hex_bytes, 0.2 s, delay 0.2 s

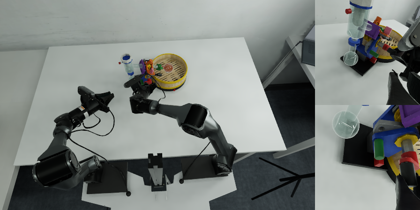R -68 800 523, 12 62 78, 83 -49 26, 15. L -230 719 427, 64 27 72, 77 -22 -60, 15. Camera 924, -1 89 46, 100 1 0

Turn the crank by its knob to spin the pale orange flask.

800800800800800800E64800800800800800800D6E
